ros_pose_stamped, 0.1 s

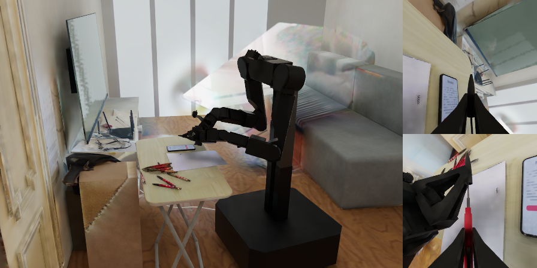R 347 -106 103, 71 49 -50, 9 -77 -64, 9. L 435 -94 112, 67 -72 -18, -20 -41 89, 9. Camera 988 1685 803, -32 -88 -34, -94 34 0
right_pose: {position: {x: 0.3466, y: -0.1062, z: 0.1031}, orientation: {x: -0.860, y: 0.095, z: -0.379, w: 0.329}}
right_gripper: {position: 0.0094}
left_pose: {position: {x: 0.4348, y: -0.0941, z: 0.1123}, orientation: {x: 0.759, y: 0.118, z: 0.361, w: 0.529}}
left_gripper: {position: 0.0087}

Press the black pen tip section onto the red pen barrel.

right_gripper: {position: 0.0000}
left_pose: {position: {x: 0.4331, y: -0.0933, z: 0.1116}, orientation: {x: 0.759, y: 0.115, z: 0.365, w: 0.527}}
left_gripper: {position: 0.0000}
